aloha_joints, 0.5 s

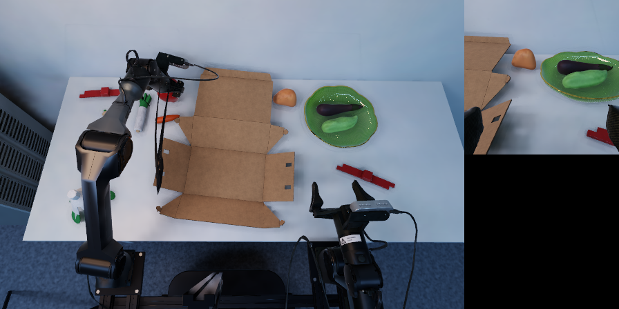R joints 2 -2 1 -5 17 5, 181 -288 166, 97 4 -25, 4 -100 0, 100. L joints -8 136 -117 -5 50 12, 559 195 54, 36 -10 -93, 31 95 2, 74. Camera -2 -2 863, 36 -2 -93, -1 -100 2
[-0.146, 2.376, -2.035, -0.082, 0.881, 0.209, 0.74, 0.028, -0.036, 0.024, -0.088, 0.290, 0.094, 1.00]

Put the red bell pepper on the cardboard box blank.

[-0.147, 2.350, -2.021, -0.079, 0.885, 0.206, 0.33, 0.028, -0.036, 0.024, -0.088, 0.290, 0.094, 1.00]
